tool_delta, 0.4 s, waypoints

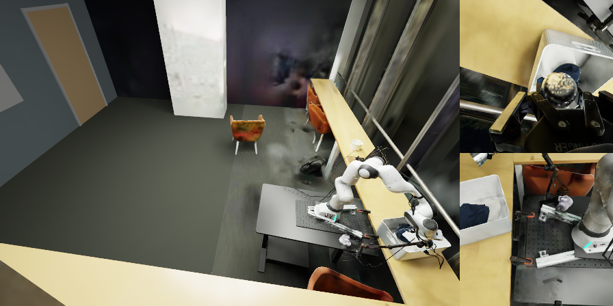R 1344 1453 803, 41 89 18, -38 -1 92, 58. Camera 1734, 0 63 78, 100 0 0

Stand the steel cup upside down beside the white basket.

R534372578498493493461
